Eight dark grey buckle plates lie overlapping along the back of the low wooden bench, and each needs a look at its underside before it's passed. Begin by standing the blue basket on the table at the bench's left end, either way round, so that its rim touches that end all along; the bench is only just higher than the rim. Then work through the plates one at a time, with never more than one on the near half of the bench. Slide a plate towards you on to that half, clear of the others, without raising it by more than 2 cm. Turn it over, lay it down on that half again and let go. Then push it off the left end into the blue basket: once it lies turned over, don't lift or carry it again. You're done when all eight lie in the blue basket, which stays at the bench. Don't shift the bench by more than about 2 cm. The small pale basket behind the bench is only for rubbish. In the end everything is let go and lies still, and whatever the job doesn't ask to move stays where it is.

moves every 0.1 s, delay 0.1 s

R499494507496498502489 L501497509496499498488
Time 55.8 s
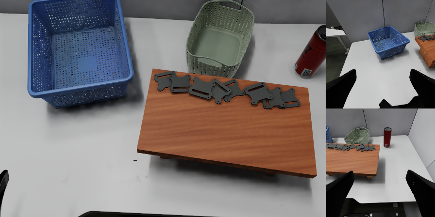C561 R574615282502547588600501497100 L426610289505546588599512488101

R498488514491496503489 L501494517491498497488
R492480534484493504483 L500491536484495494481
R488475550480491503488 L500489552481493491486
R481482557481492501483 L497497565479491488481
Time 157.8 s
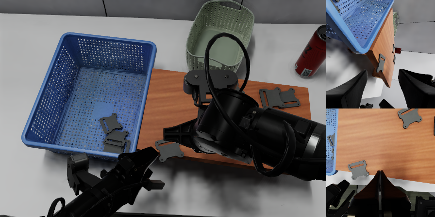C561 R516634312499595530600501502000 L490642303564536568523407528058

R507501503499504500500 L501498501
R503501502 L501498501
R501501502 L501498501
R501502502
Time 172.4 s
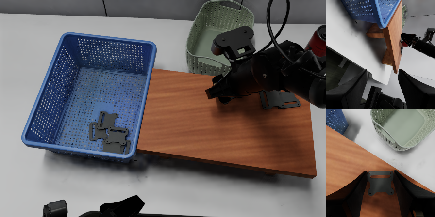C561 R528646346481591538590501543049 L484642280562545564530411534057

R457492454500508500500
R456493451501510500500
R457493451501511500500
R461493455501510500500
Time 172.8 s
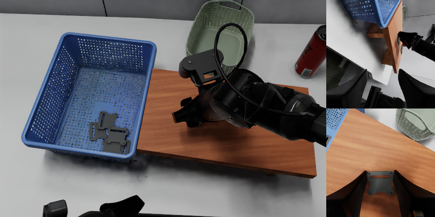C561 R513646332484591539593500536049 L484642280562545564530411534057

R464493459501509500500
R473494471501506500500
R481495480501504500500
R487496487
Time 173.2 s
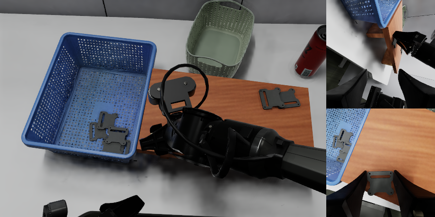C561 R501646318487591540596501529049 L484642280562545564530411534057

R489497490
R493496495
R496495498
R498496499
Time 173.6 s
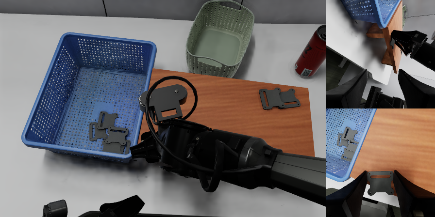C561 R498646316487591540596501528049 L484642280562545564530411534057

R498496500
R499494500501500500514
R499492500501500500514
R501482500501500500506 L503500513501500499500
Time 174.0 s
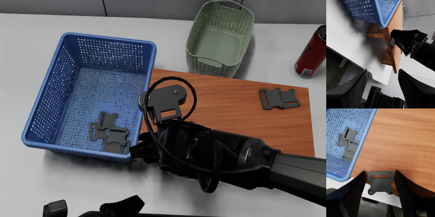C561 R497646315487591540596501528058 L484642280562545564530411534057

R503472500500501500500 L507499527503500498500
R519466498497508499460 L512499544505500496500
R534465496493515499460 L514501553506501495500
R547473496490520499460 L513502546505502495500
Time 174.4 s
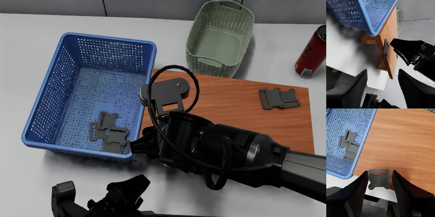C561 R500640315490591539597500524036 L487640292562540568526408530057

R554481497488522499474 L511503534503503496500
R545489497490519499489 L507502518501502498500
R536495495491514499500 L504499508
R521497495495508500500 L502497502
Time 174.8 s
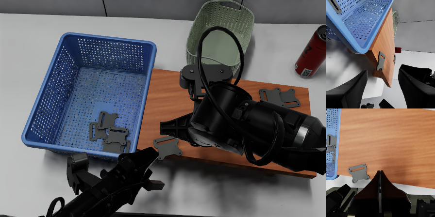C561 R515635314499595530600501502000 L490642303564536568524407527057

R511497496497504500500 L501498501
R505496497 L501498501
R504496498 L501498501
R504496498
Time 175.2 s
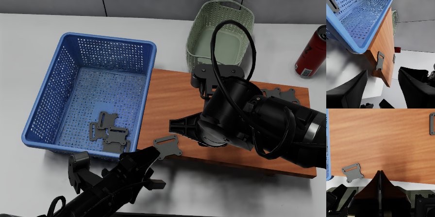C561 R518635314500596527600500498000 L491641303564536568524407527057

R504496498
R503496499
R502498499
hold
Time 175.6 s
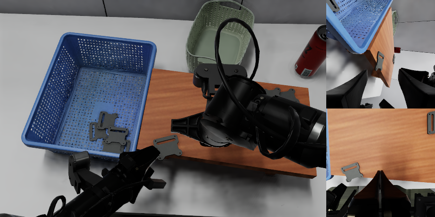C561 R519634313500596527600501497000 L491641303564535568523406527057

hold
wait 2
L505502504500497499500
L511505509501494498500
L512505512501494499500
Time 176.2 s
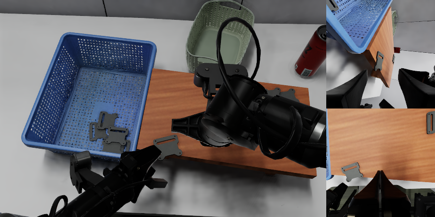C561 R519634313500596527600501497000 L493642304563535570521406527057

L509504513500496499500
L505503509500498500460
L502503505500499500460
L501503501500500501460
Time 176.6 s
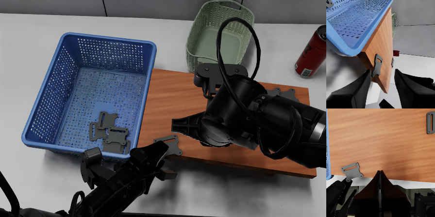C561 R519634313500596527600501497000 L495642307561534572519406528034

L500502501500500501477
L500501501500500500494
hold
L502488502503502504500
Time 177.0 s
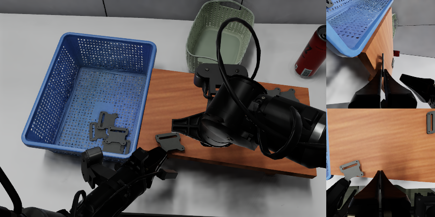C561 R519634313500596527600501497000 L495643307561534572519406528003

L504475505507504509500
L506470508518510523499
L506472510528514536499
L504481507536518546499
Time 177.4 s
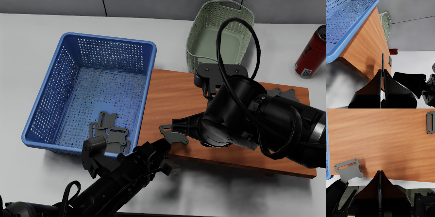C561 R519634313500596527600501497000 L497635310561533572534407513003

L503488504539521551499
L501494502541522553499
L501496501541522553499
L500497500542522553499
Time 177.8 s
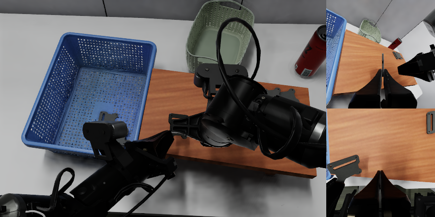C561 R519634313500596527600501497000 L499630312560534573575444464003

L500497499542522552499
L499497499542522552499
L499497499541522552499
L499499498541522552499
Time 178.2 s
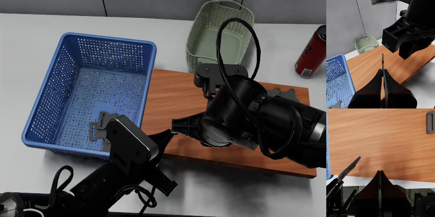C561 R519634313500596527600501497000 L501630311560533573572518433003

L498502497541522552499
L496507494540522551499
L494512491539521549499
L492519490532517540499
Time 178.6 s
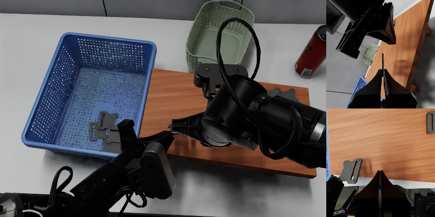C561 R519634313500596527600501497000 L501631309560531573518584449003

L490525490525513532499
L492525492516508521499
L495524494511506514499
R495502497498505500500 L497515496506503507499
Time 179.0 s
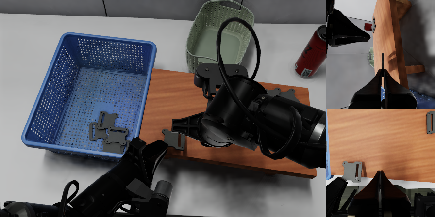C561 R519634313500596527600501497000 L499640307560532574487594470003

R491504494496510501500 L498507497503502503499
R486508492496515501500 L497504496500501501540
R483513490497516501500 L497504496499501501540
R483520490492516502500 L497504496499500501540
